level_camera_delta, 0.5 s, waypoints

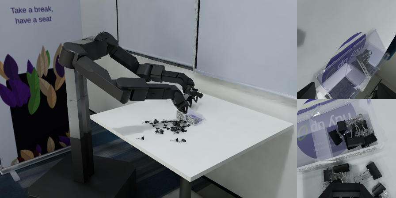R 215 710 1738, 40 83 38, 38 23 -90, 23. L 293 744 1950, 13 56 -82, 50 -75 -44, 60. Camera 802, 0 34 94, 100 0 0

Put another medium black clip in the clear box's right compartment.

R524500509500499495496 L500500500500500500501
